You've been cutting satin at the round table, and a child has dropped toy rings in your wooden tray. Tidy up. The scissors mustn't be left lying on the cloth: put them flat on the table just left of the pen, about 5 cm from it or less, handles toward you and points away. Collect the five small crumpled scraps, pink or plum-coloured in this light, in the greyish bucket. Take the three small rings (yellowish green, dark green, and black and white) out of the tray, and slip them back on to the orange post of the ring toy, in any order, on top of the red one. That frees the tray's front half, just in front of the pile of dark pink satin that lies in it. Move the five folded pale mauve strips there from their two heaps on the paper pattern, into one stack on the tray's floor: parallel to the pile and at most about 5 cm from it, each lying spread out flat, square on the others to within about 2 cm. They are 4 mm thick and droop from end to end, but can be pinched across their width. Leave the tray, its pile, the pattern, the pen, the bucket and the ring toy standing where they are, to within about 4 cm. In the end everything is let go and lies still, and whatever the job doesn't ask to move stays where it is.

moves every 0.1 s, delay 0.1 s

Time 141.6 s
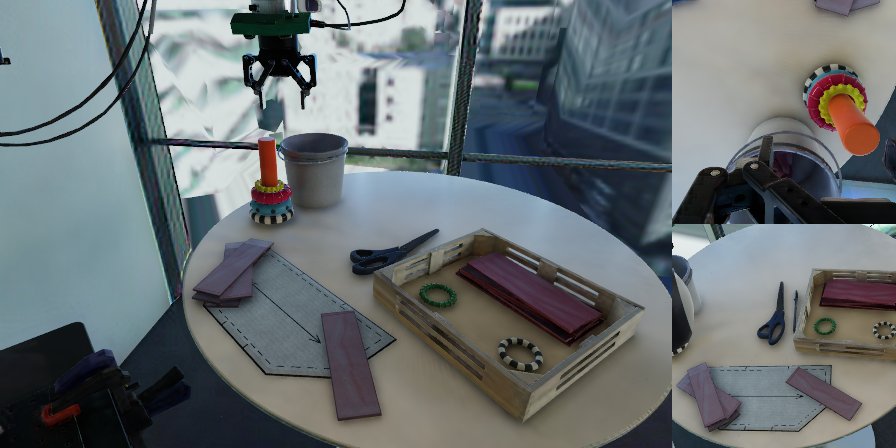C528 R476550464500600500400500507080e428468354

R517501465500496500500
R518502466501496500500
R523503463501496499500
R520503469502497499500
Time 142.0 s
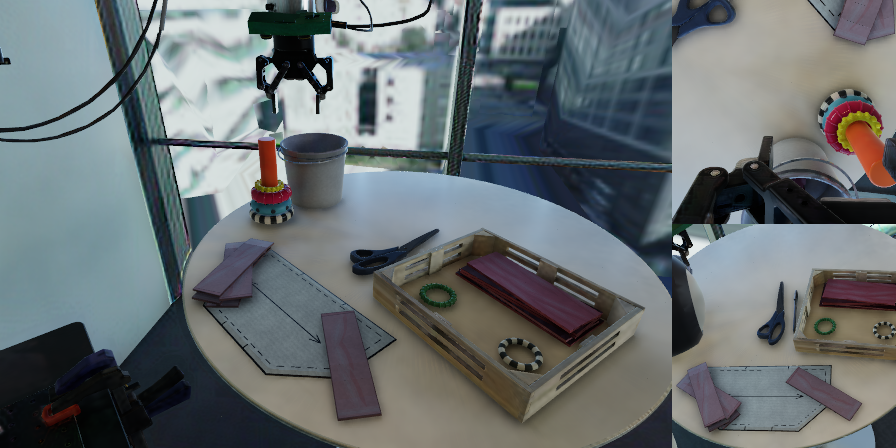C528 R483550455498600498400499505080e430465350

R522505468503497499500
R524506467503497499500
R527508464503496498500
R522506470502497498500
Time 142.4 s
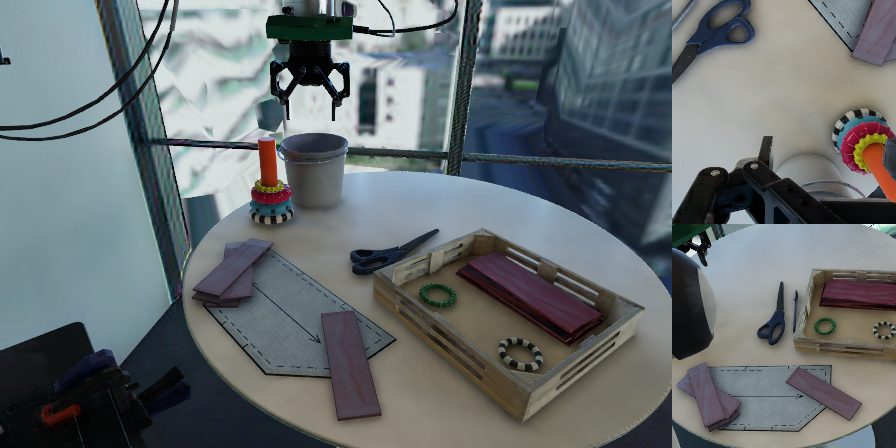C528 R491552446498600498400498503080e431463346

R523507468502497498500
R524508468502497498500
R527510465503497498500
R522508470503497498500
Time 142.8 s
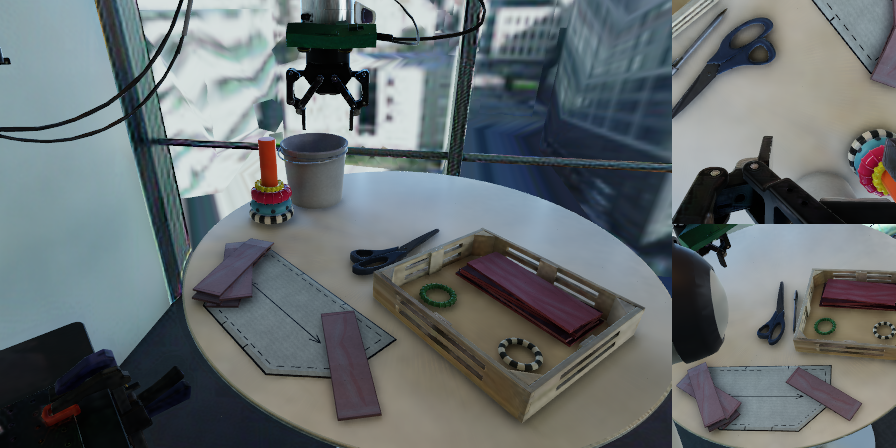C528 R499555438498600497400498501080e433462342

R523509469503497498500
R524509468503497498500
R527511465503496498500
R521508471502497498500
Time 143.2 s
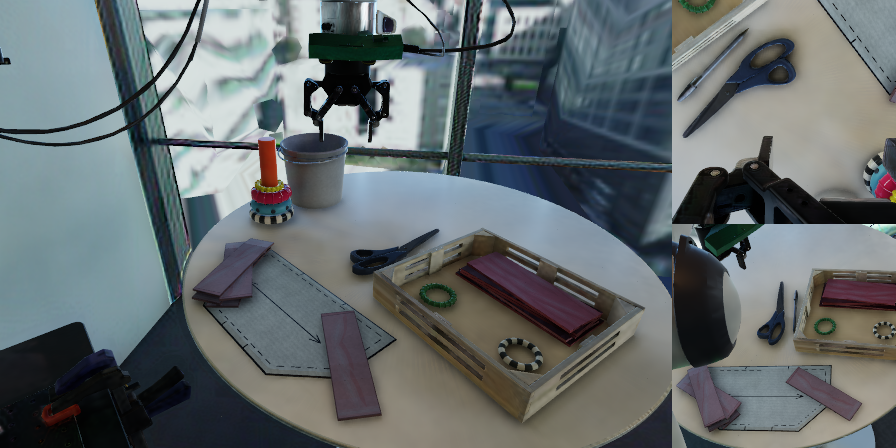C528 R507558430498600498400498499080e435461339

R522509470502497498500
R523510470502497498500
R527512467503497498500
R522511473503497498500
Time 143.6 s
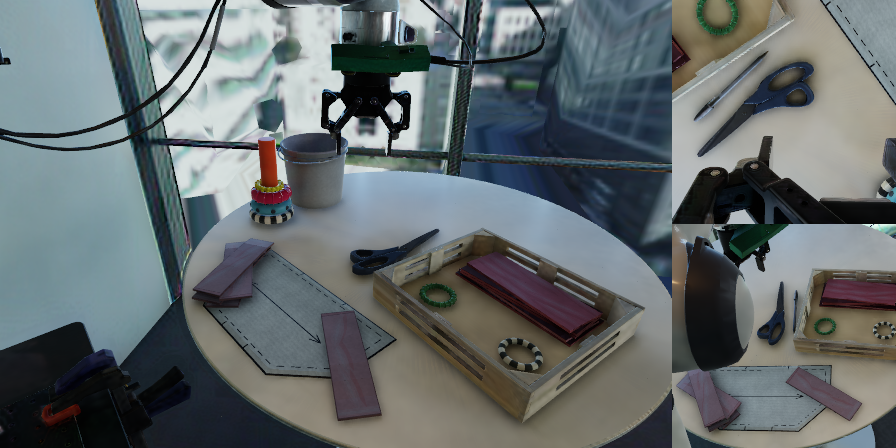C528 R514561421498600497400497497080e437461337

R524512472503497498500
R525514472503497498500
R528516469503497498500
R524515475502497498500
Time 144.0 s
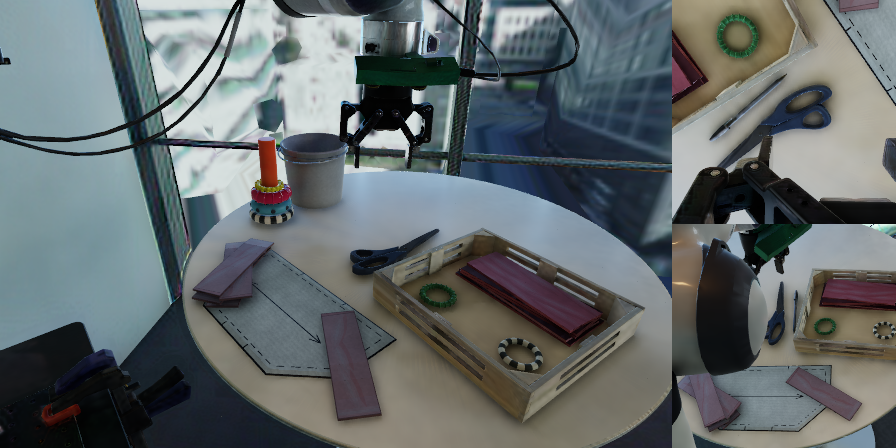C528 R522563412497600498400497495080e440462335

R526516475502497498500
R527517474502497497500
R531519472503496497500
R526516477503497497500
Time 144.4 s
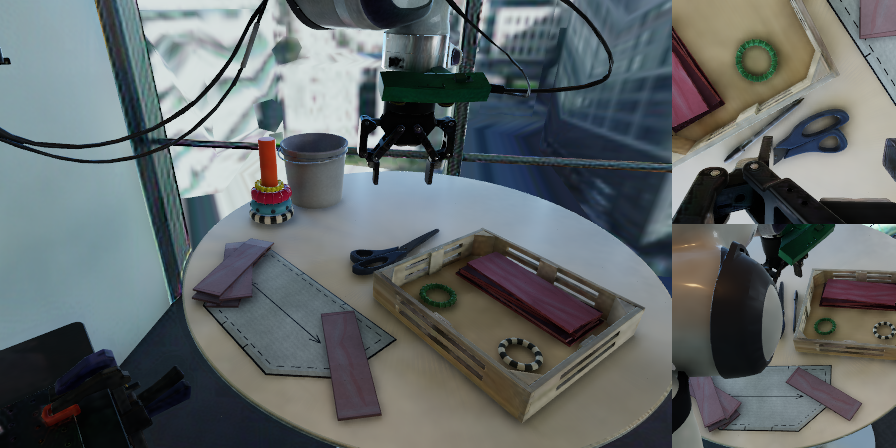C528 R529567404498600498400497493080e443463333

R527517475502497498500
R528517474502497498500
R531518472502496498500
R528515479503497498500
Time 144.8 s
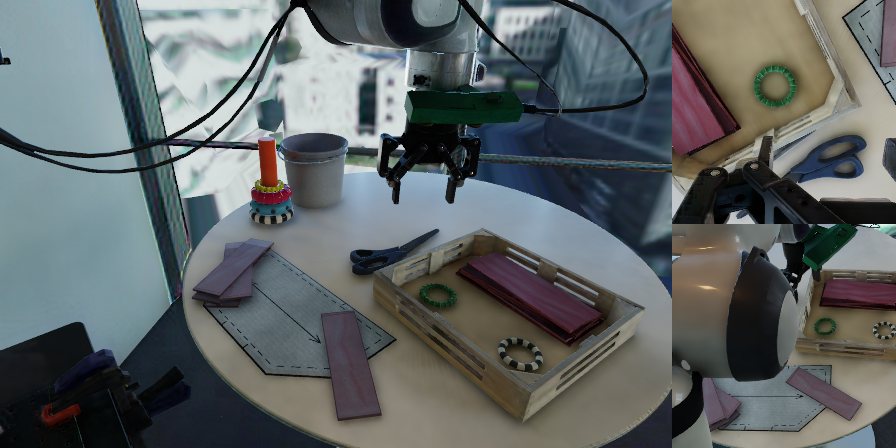C528 R536572395497600498400497491080e446465331

R530516479503497498500
R533517478503497497500
R537518475502497497500
R531515481502497497500
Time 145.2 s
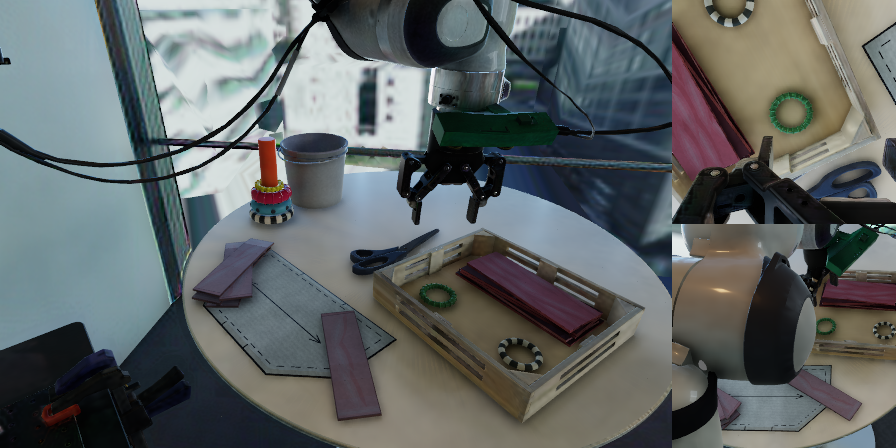C528 R543576387497600498401497489080e450467329

R532516480502497497500
R534517479502497497500
R535517478502497497500
R538519474502497497500
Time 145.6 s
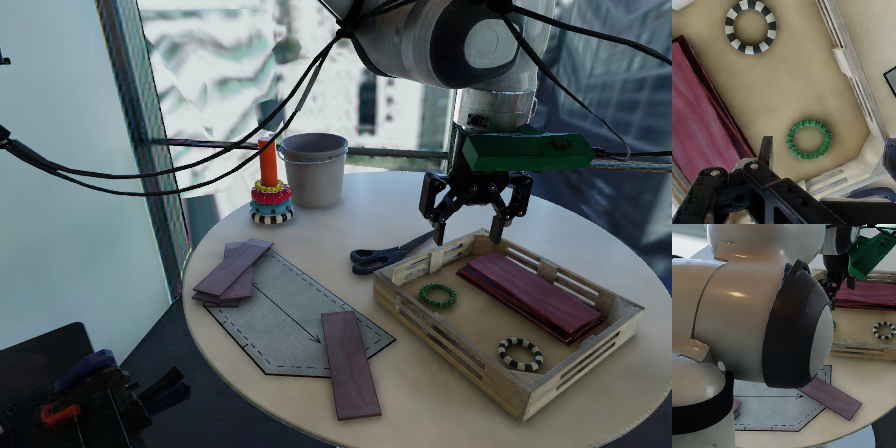C528 R550580380497600498401497487080e454470327

R538519474502497497500
R533516480502497497500
R530514484502497497500
R527512488502497497500
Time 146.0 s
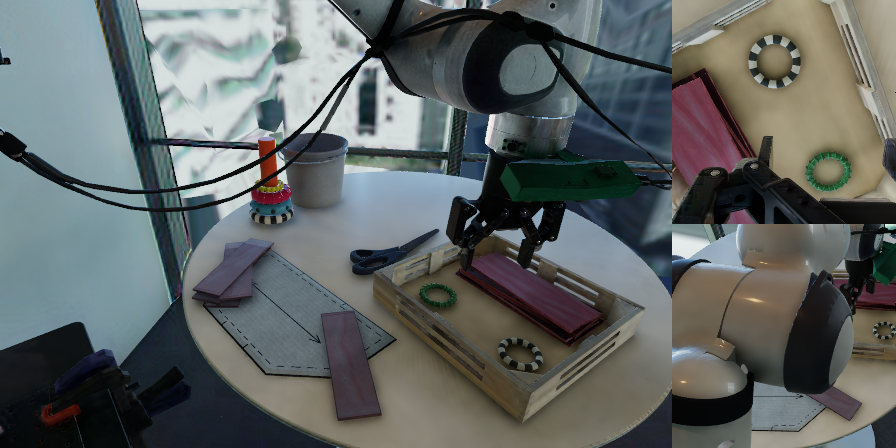C528 R558585372497600499401497485080e458475325

R525511489502498497500
R520508493501498497500
R518507494501498497500
R517506495501498497500
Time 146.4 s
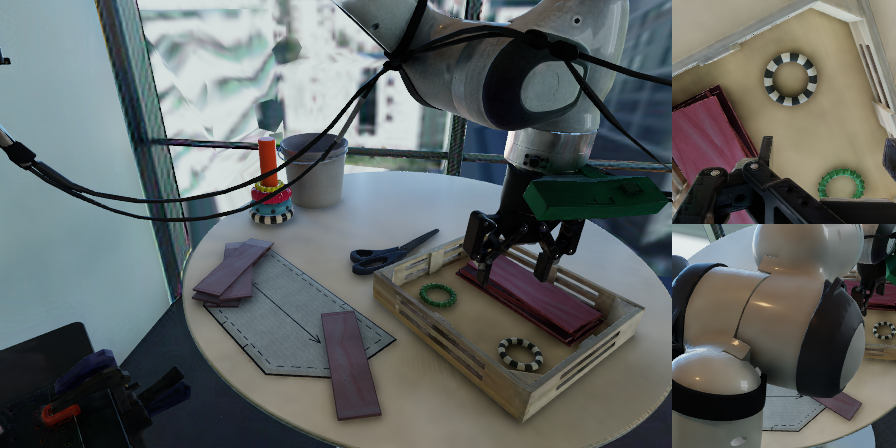C528 R562587369497600499401497485080e461478324

R516506494501498498500
R516506493
R515506492
R514506493
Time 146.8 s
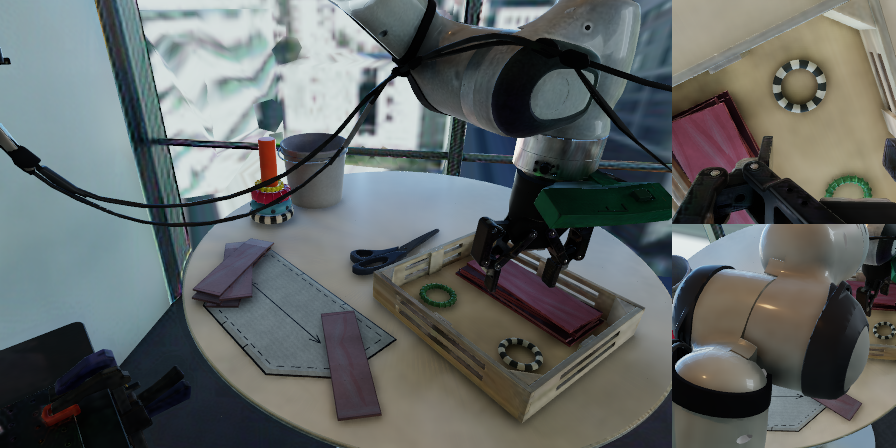C528 R565589367498600499401498484080e462480324

R513505493
R511504495
R509503497
R507502499
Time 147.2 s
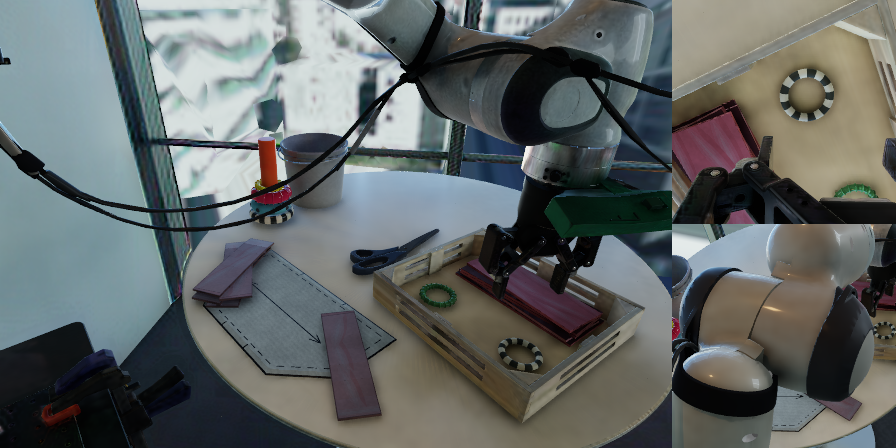C528 R567590365498600500401498484080e463481323

R506501499
R505501499
R505500499
R504501499
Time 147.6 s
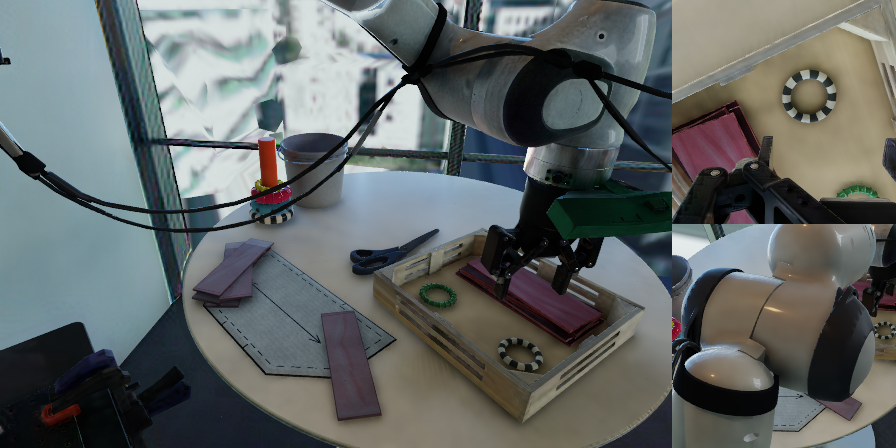C528 R567590365498600500401498483080e464481323

R503501500
R502501501
R502501502
R501500502
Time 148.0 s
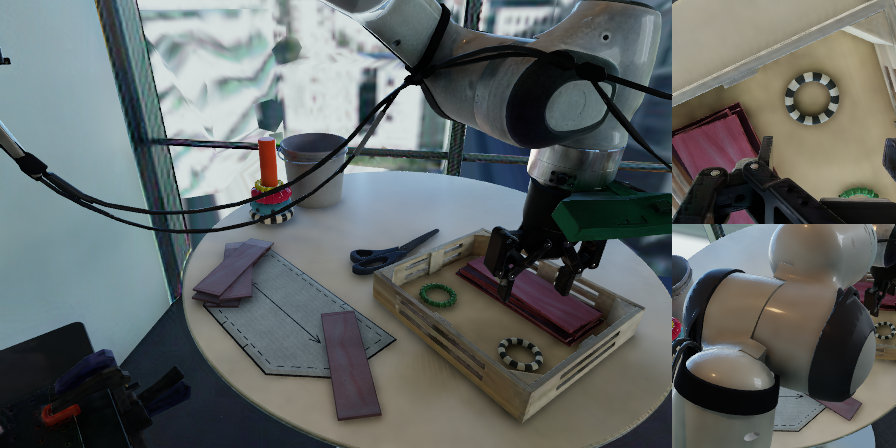C528 R568590365498600500402498483080e464482324

hold
hold
hold
hold
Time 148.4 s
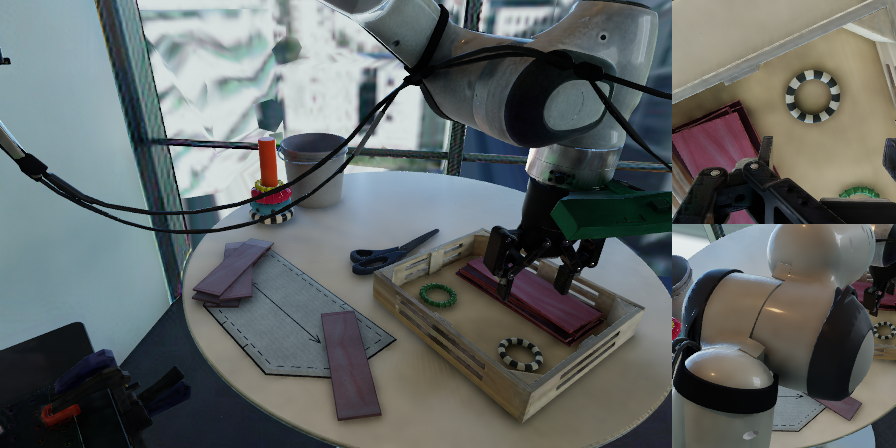C528 R568590365499600500402499483080e464482324

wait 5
R500508497
R500515494
R501529493
R500540493
R499538494
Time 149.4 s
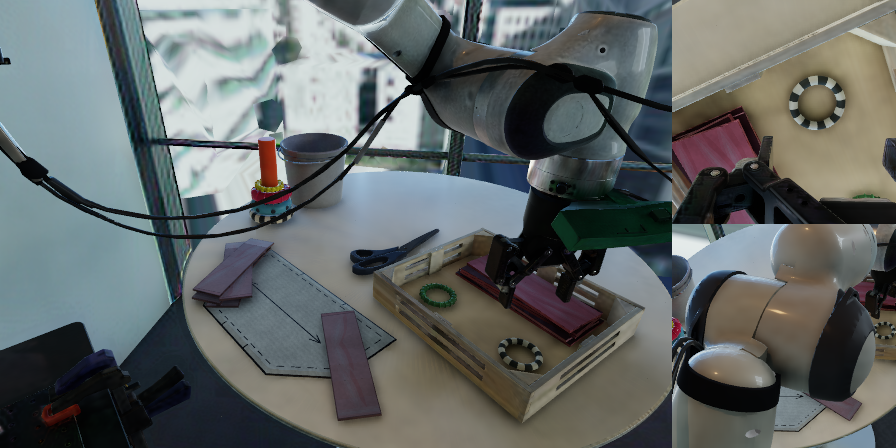C528 R569595364499600500401499483080e465484324

R499537496
R499531497
R500526498
R500522498
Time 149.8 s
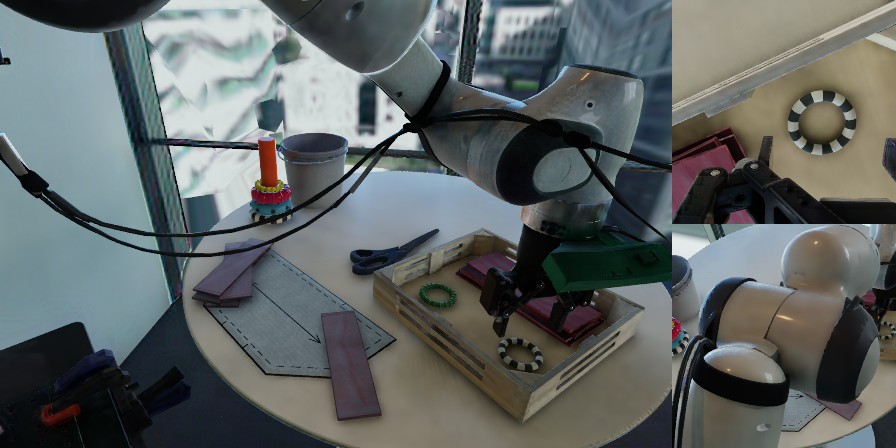C528 R568606363499600500401499484080e467489325

R501518498
R502512499
R502510499
R502509499
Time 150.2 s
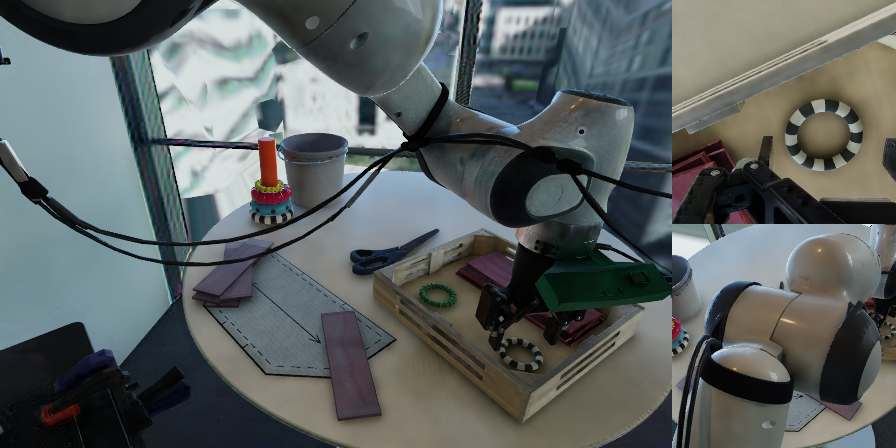C528 R568611363499600500401499484080e469492325

R503509499
R503510499
R503510499
R503510499
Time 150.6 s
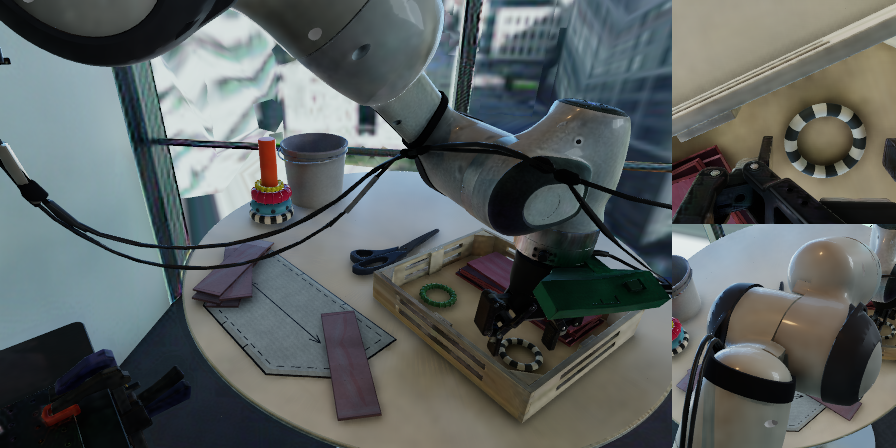C528 R568614363499600500401499484080e469493325

R503507499
R503504500
R503501500
R503500500
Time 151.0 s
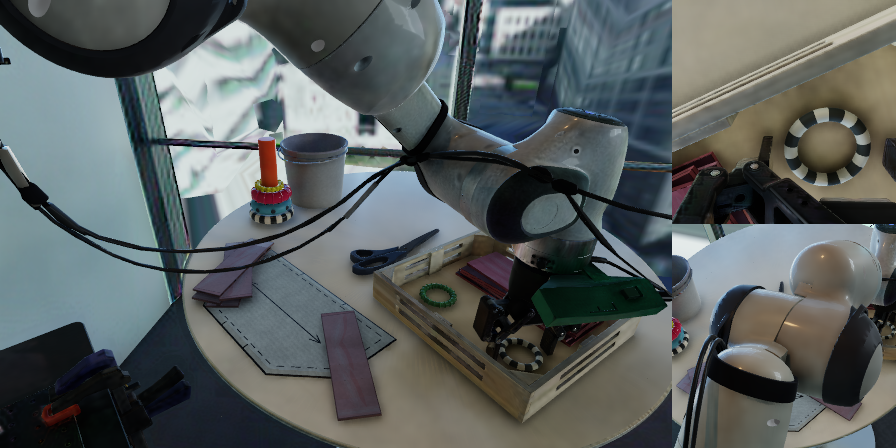C528 R568615363499600500401499484080e469494325

R503500500
R502500499
R502501499500499499460
R501501499500499499460
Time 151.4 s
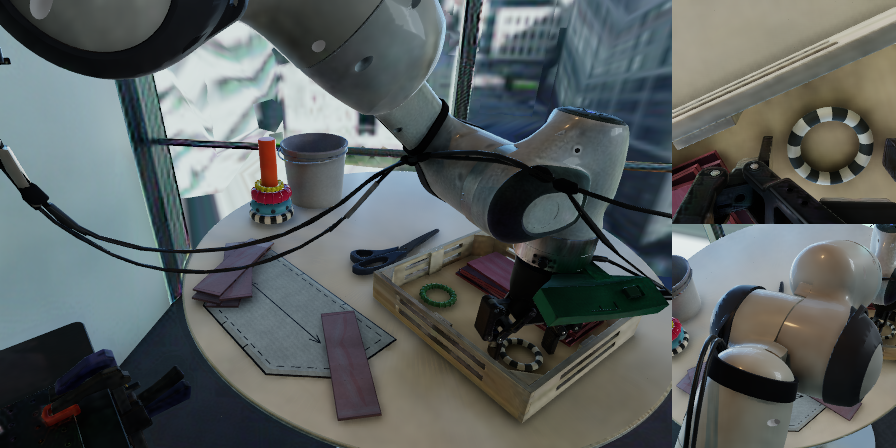C528 R568615363499600500401499483076e470494325

R501501499500500499460
R500501499500500500460
R498503498499500500460
R497503498499500500460
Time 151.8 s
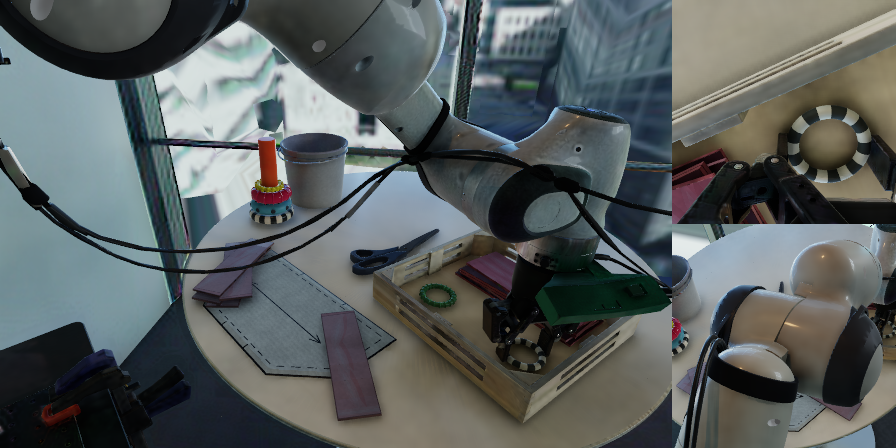C528 R569615363500600500401500483059e470494325

R497503499499500500460
R497502499
R497502499
R497502499
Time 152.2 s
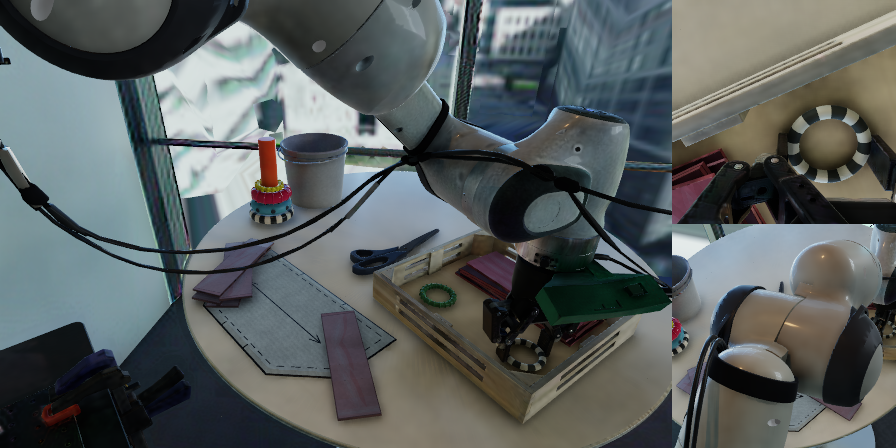C528 R569615363500600500402500482059e470494325

R497502499
R497502499
R497502499
R497502499
R497502499
R497502499
R497502499
R497502499
R497502499
R497492499
R497482499
R493463504
R488444508500502501490
R476430520500503501490
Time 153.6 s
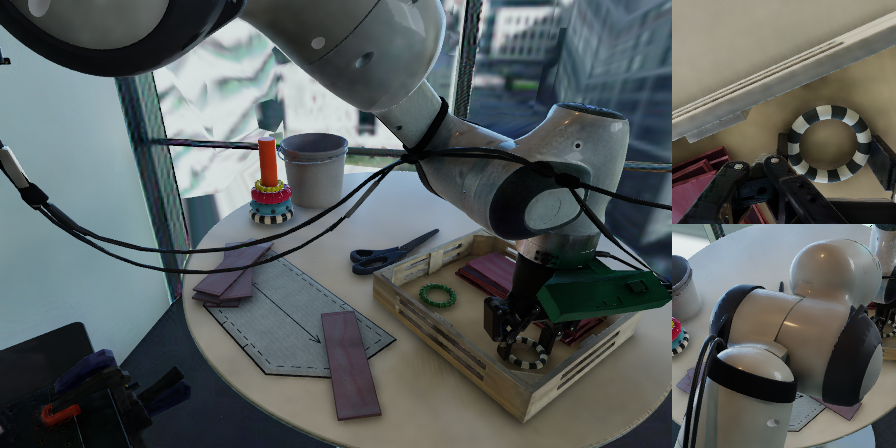C528 R570612364501600500402501482059e468491325

R464422530500504502490
R465438524499504502490
R456446529499504503490
R450452533499505503490
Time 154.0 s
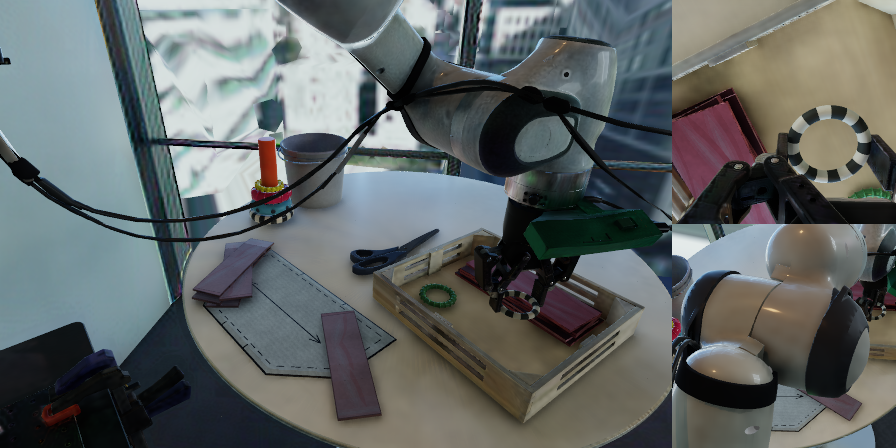C528 R564595373502600501401502484059e462481326

R449458534499505503490
R450460534499505503490
R452463532499505502490
R463469520499504502490
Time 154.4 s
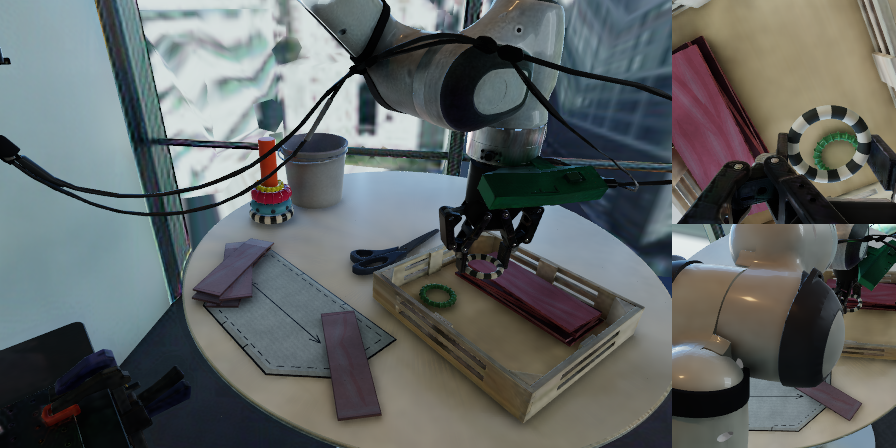C528 R553587384502600501401502486059e456474329

R464472519499504502490
R464473521499505502490
R460472526499505502490
R466474521499504502490
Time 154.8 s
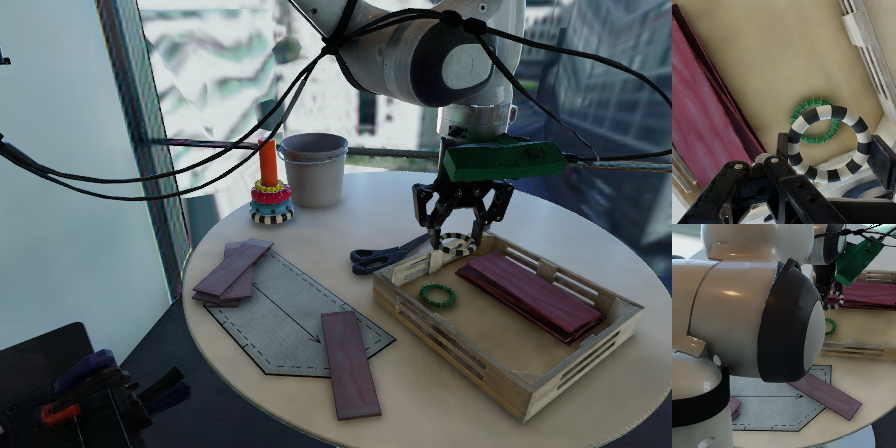C528 R545583392502600501401502489059e451470331

R464474523499504502490
R463474523499504502490
R460474526499505502490
R466476521498504502490
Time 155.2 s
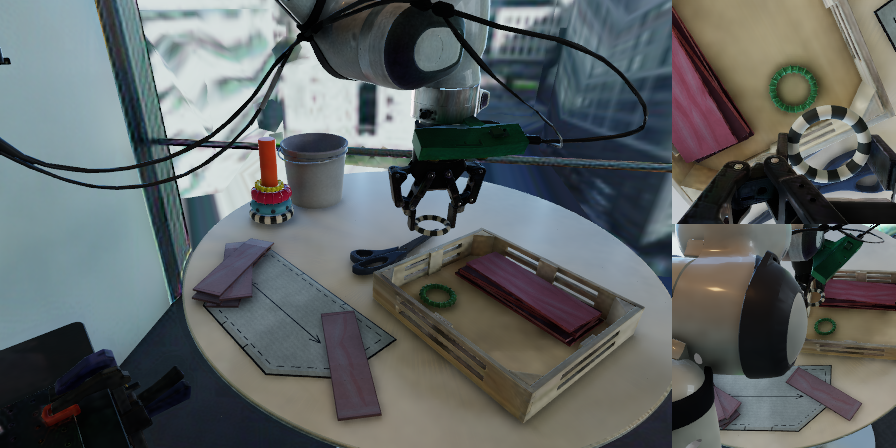C528 R537580400501600501400501491059e447467333

R465476522498504502490
R464476523498504502490
R462476526498504501490
R468478520498504501490
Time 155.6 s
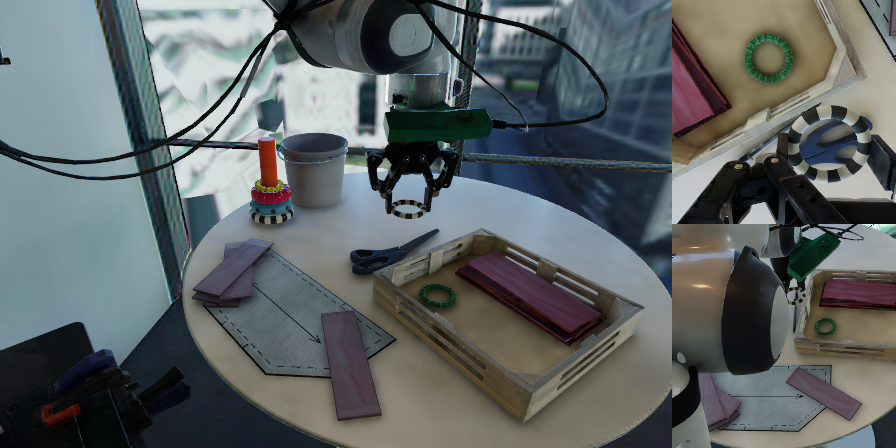C528 R528577409501600501400501493059e444465335

R466478521498504501490
R465478522498504501490
R462478525498504501490
R468479519498504501490
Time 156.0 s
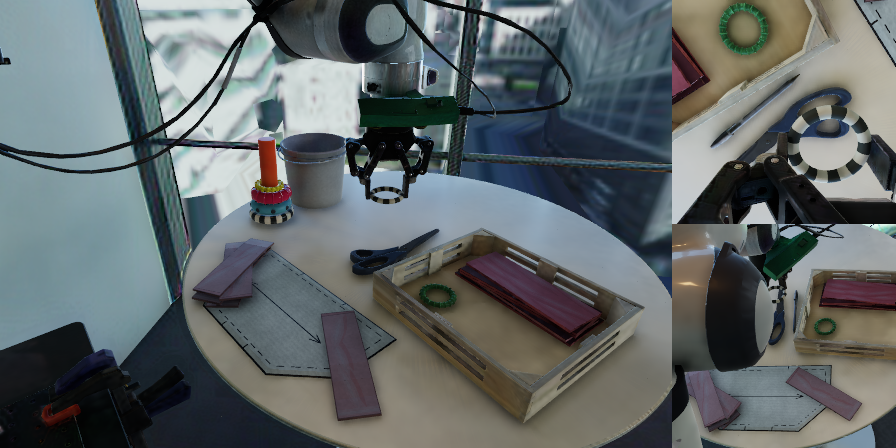C528 R520574418501600501400501495059e441464337

R467479520498504501490
R466479521498504501490
R463479525498504501490
R469480520498504501490
